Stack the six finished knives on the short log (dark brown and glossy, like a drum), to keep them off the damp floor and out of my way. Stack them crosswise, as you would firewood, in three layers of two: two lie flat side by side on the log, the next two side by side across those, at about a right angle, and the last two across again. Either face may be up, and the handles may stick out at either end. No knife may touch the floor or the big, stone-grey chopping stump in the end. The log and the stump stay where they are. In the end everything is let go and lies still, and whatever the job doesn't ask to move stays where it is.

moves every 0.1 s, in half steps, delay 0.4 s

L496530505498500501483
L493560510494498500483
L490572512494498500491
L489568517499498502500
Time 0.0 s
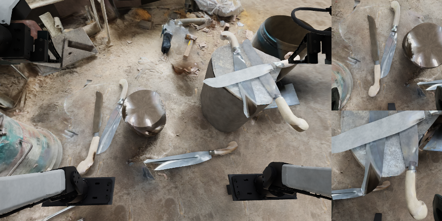C560 R595568330499588547600501501098 L423570325501590543600497504098

L484562525505496506500
L482566526505496506500
L483540522507496506500
L483540524507496504500
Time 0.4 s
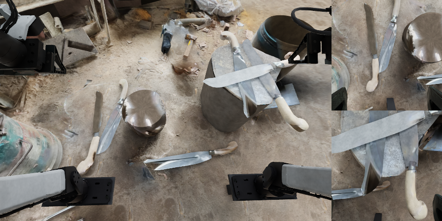C560 R595568330499588547600501501098 L423581325503594535600495504082

L482550526505496506500
L481572523501494504500
L484556520
L482558526499496502500
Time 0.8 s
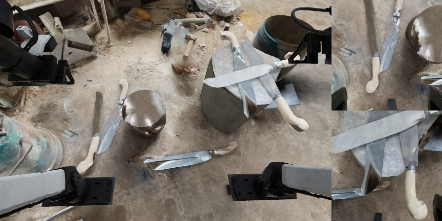C560 R595568330499588547600501501098 L422592326503595532600496505082

L481564528499494502500
L480580525497494503500
L484564518497494503500
L483560522499494504500
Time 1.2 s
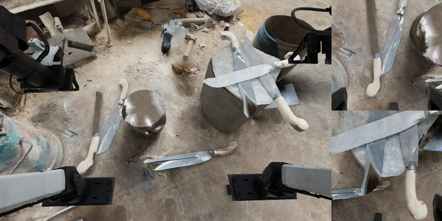C560 R595568330499588547600501501098 L421602328501595530600497506082

L482564526501494504500
L480582525497494503500
L484566518496494501500
L482562520498494501500
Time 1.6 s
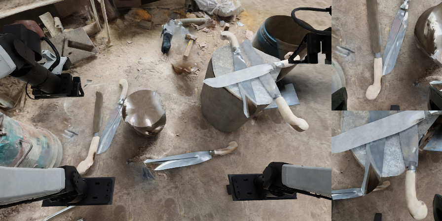C560 R595568330499588547600501501098 L419614330500596527600498507082

L481564522499494502500
L482584520495494503500
L485568514495494503500
L483566516497494503500
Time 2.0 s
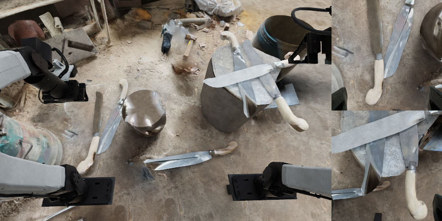C560 R595568330499588547600501501098 L418625332500597523600498508082

L482566520499494504500
L482584520495492503500
L485570510494494500500
L485568510496494501500
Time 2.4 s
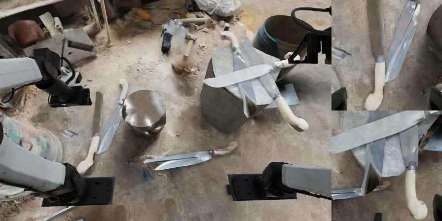C560 R595568330499588547600501501098 L417636334499598520600499509082

L481570513495494503500
L483586516493494502500
L485570508493494502500
L482562518497494503500
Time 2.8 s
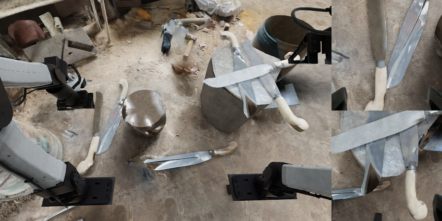C560 R595568330499588547600501501098 L415647336499599517599499510082

L479562527499492504500
L477574529497492503500
L480560525497494503500
L480548525499494502500
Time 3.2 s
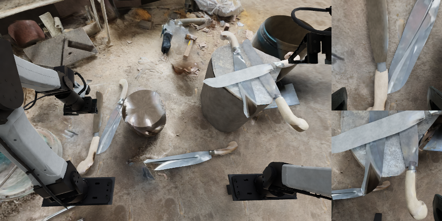C560 R595568330499588547600501501098 L414660336499599511599500511082

L481536528501494502500
L482538526501494502500
L485538516499494502500
L486532513498494501500
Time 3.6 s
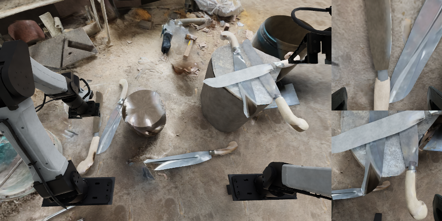C560 R595568330499588547600501501098 L413671337499600507599500512082

L486526513498494501500
L485522514
L488522511
L490522507
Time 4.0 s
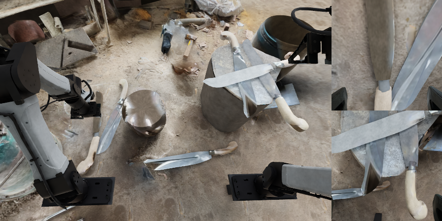C560 R595568330499588547600501501098 L412676340499600507599500513082

L490524507497496503500
L490518507
L490512507
L492508506
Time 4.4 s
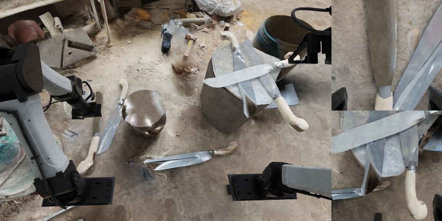C560 R595568330499588547600501501098 L411679341498600507599500514082

L492506506
L493506502
L496504499
L499504496
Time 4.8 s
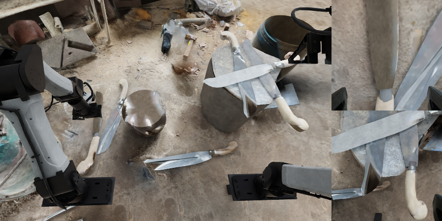C560 R595568330499588547600501501098 L411681341498600506599501514082

hold
hold
hold
hold
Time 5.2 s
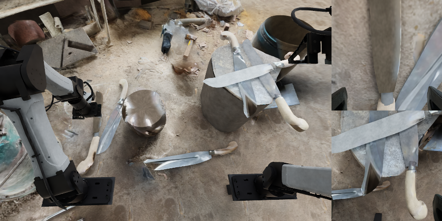C560 R595568330499588547600501501098 L410682342497600507599502515082

L496528505496500499500
L495554509492500498500
L495564509490500497500
L500558500490500497500
L501544498492502498500
L501534498
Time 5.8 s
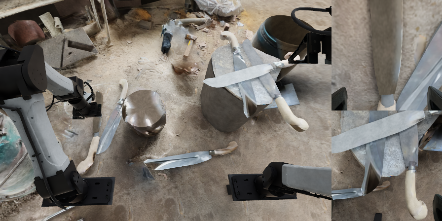C560 R595568330499588547600501501098 L409684343497600506599502516082

L501526496
L502522494496502499500
L501520498
L499518502498502499500
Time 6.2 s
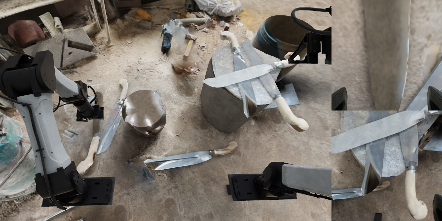C560 R595568330499588547600501501098 L409694344498600502599502516082

L500514500
L500514500
L501516498498502499500
L501516498
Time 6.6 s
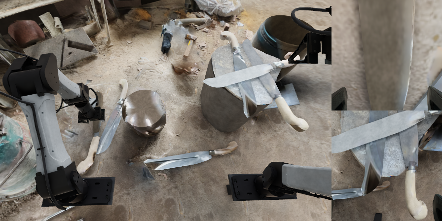C560 R595568330499588547600501501098 L409697343499600500599501516082

L501512498
L501506498
hold
hold
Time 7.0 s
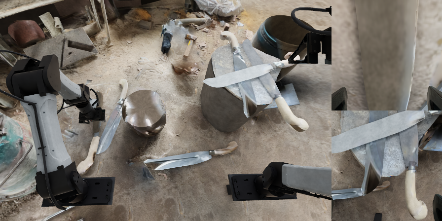C560 R595568330499588547600501501098 L409700344499600499599501516082

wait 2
L502502501500500500460
L502500499498500499460
L501500498498500499460
L498500499500500500460
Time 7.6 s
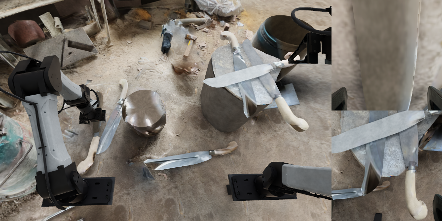C560 R595568330499588547600501501098 L409701344499600499599501516082

L498500499500500500460
L498500499498500499460
L500484500
L500468500
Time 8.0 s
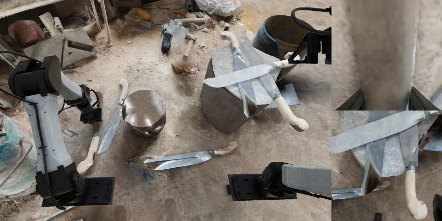C560 R595568330499588547600501501098 L409701344499600499599501516045

L498438499
L501410498
L501366498
L499328502
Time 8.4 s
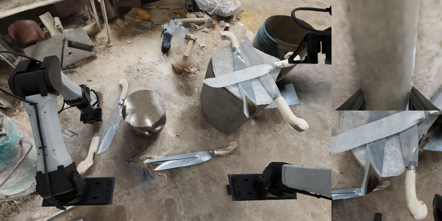C560 R595568330499588547600501501098 L409701344500600499599501516045

L495350515506502502490
L494390521510502503490
L497436510506502502490
L502460492
L503462490
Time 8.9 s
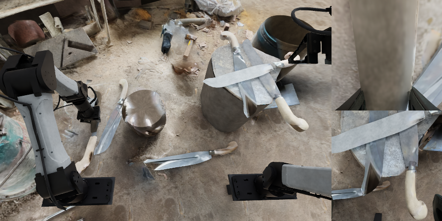C560 R595568330499588547600501501098 L410690341501600495599500516045

L502462494
L500462500
L497462512506500502490
L494466521510500503490
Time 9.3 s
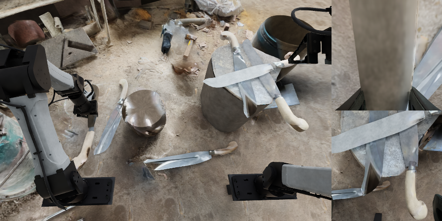C560 R595568330499588547600501501098 L409684344500600497599501516045

L494478521508500502490
L497492510
L499504502
L500506500
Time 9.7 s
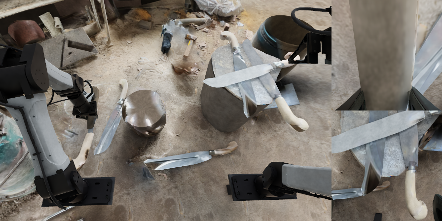C560 R595568330499588547600501501098 L410681342500600495599500516045

L500506500
L528482498501512498490
L556456495502522499490
L584428491503534497490
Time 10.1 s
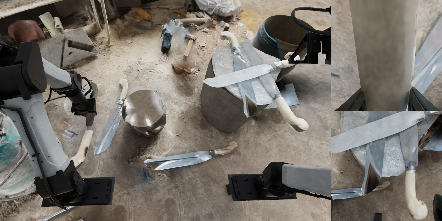C560 R595568330499588547600501501098 L409678343500600498599501516045

L606408494506544495490
L609400499506546493490
L607404492504546493490
L607416477500544492490
L613428464497544489490
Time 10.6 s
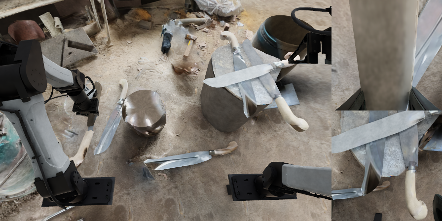C560 R595568330499588547600501501098 L416672342499600498600501506045

L611454462495540488490
L608476465495536488490
L600492471497532489490
L599502477497530489490
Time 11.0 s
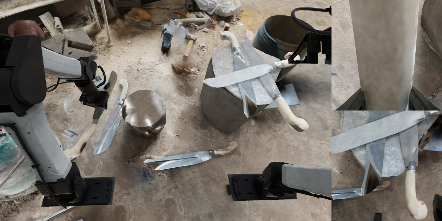C560 R595568330499588547600501501098 L431656343499600504598502482045

L599504481499530489490
L600504486501528490490
L601512488501526488490
L598518491501524488490
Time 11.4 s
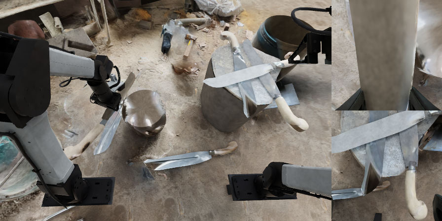C560 R595568330499588547600501501098 L445652339502600502593499464045

L591524495501520488490
L573526501501514490490
L557540506501506490490
L543550509500500492490
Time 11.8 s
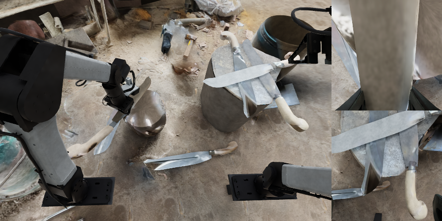C560 R595568330499588547600501501098 L460652335503600500586498448045

L538554511500498492490
L537550509500496492490
L535546508500496492490
L533542508500496492490
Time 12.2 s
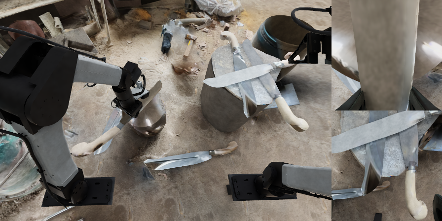C560 R595568330499588547600501501098 L468654333504600500580497441045

L532542505500496492490
L530542503498496491490
L530544503498496493490
L529542500498496493490
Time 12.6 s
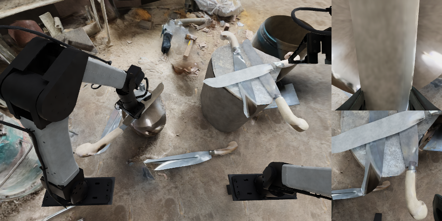C560 R595568330499588547600501501098 L470658334504600500580497440045

L527536502498496493490
L524528503500496492490
L522526504500496492490
L522526502498496493490
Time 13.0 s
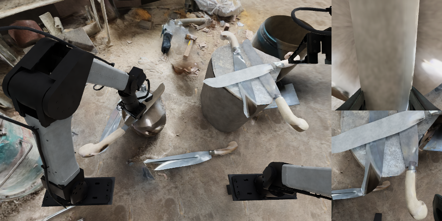C560 R595568330499588547600501501098 L471660334505600501580497440045

L521526500498496493490
L520522497498498493490
L515512500500498494490
L512502503
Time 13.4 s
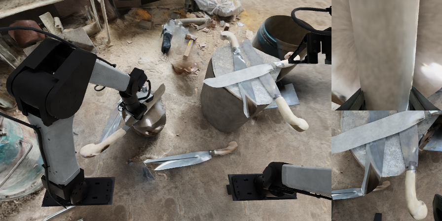C560 R595568330499588547600501501098 L472661334505600501580497440045

L505500504
hold
hold
hold
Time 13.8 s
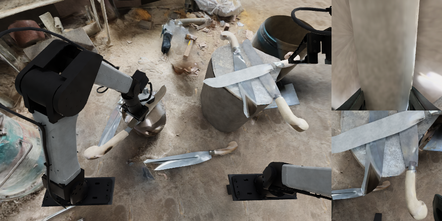C560 R595568330499588547600501501098 L474664334507600500581494441045

L499502498498500501514
L499502498498500501513
L499502498498500501511
hold
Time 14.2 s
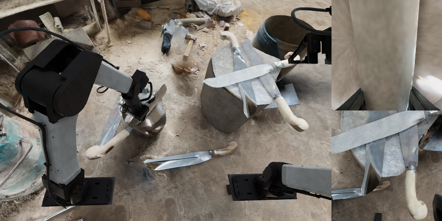C560 R595568330499588547600501501098 L474664334508600501581494442045

hold
hold
L492472500
L486444498
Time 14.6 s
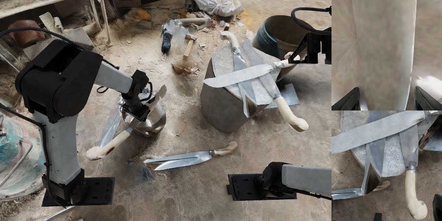C560 R595568330499588547600501501098 L475664334508600501581494442056

L483434495
R502512513499510502486 L459426496502498499500
R506524529499522502486 L435426500507494498500
R508532538499528502493 L418434497507492498500
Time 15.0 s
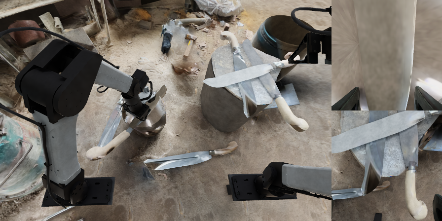C560 R595568330499588547600501501098 L475663335509600501581494442056

R511536547499534502500 L405458484506492500540
R514534552501538502500 L403476476504494501540
R516532553501540502500 L405486474504494499521
R516532553502542501500 L408496486511494499500
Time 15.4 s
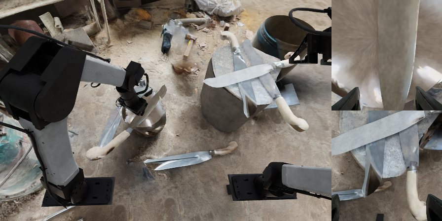C560 R595570332500588547600502497085 L471654338510599506583495445056

R516532551504542501500 L412504495516494496500
R515532548504540501500 L418510503518494497500
R517534549504542501500 L422522508520494497500
R516534551504542501500 L428528512523494499500
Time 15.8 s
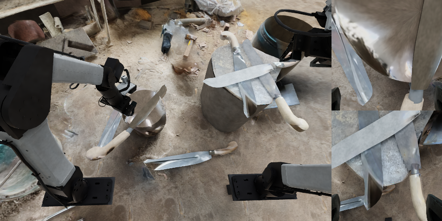C560 R596575337504589545599503484085 L458650337510599508588495452096

R515534548502540501500 L430536511523496499500
R515536548502542501500 L434548512521494498500
R517536549502542501500 L437560515521494498500
R517532549504540499500 L445570511519494499500
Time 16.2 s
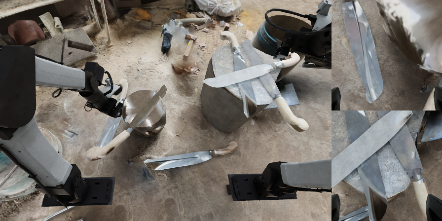C560 R598581345511590543594505465085 L442654336510598514592496461096

R517530549504542499500 L460578515519494499500
R516526551506542500500 L472580525520492502500
R514522550507540498500 L480578532522492502500
R516516553509540498500 L494576534522490502500
